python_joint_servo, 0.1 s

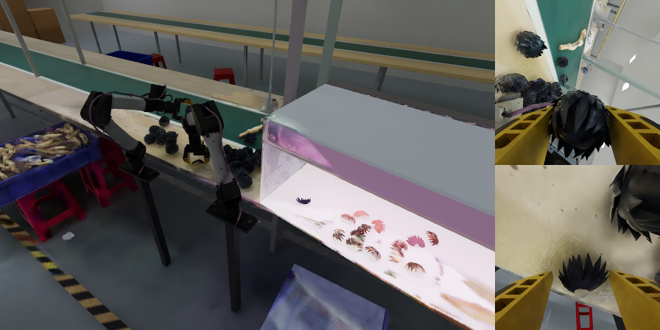R joints 60 124 90 -54 0 26, 206 75 12, 1 2 -100, 56 -83 -1, 75. L joints 2 60 35 0 39 -99, 323 189 216, 73 -60 -33, 51 15 85, 62. Camera -605 -729 825, 68 42 -60, 53 -85 0
right.servo_j([1.044, 2.168, 1.567, -0.941, -0.005, 0.453])
right.gripper.move(0.075)
left.servo_j([0.043, 1.054, 0.613, -0.002, 0.688, -1.735])
left.gripper.move(0.062)

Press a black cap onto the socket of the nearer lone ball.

right.servo_j([1.040, 2.200, 1.562, -0.934, -0.008, 0.456])
right.gripper.move(0.074)
left.gripper.move(0.051)
